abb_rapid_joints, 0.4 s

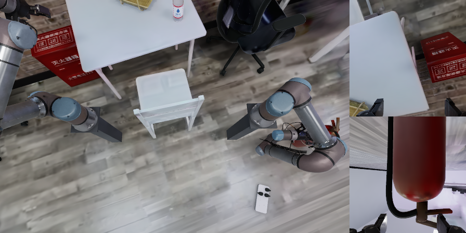R joints -52 21 97 -297 -38 0, -84 -1041 426, -1 -100 0, 100 -1 0, 74. L joints 71 -127 112 -103 -81 -16, 375 597 1082, 49 0 -87, 0 100 0, 88. Camera -316 -6 1769, 28 0 -96, -2 -100 -1
T_ROB_R: MoveAbsJ [-51.6,21.4,97.0,-297.3,-38.5,-0.4], vmax, fine, tool0;
T_ROB_R: g_MoveTo 73.7;
T_ROB_L: MoveAbsJ [71.4,-126.5,112.3,-103.2,-81.1,-15.8], vmax, fine, tool0;
T_ROB_L: g_MoveTo 87.6;

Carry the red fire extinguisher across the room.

T_ROB_R: MoveAbsJ [-38.4,18.1,90.7,-288.4,-50.5,0.4], vmax, fine, tool0;
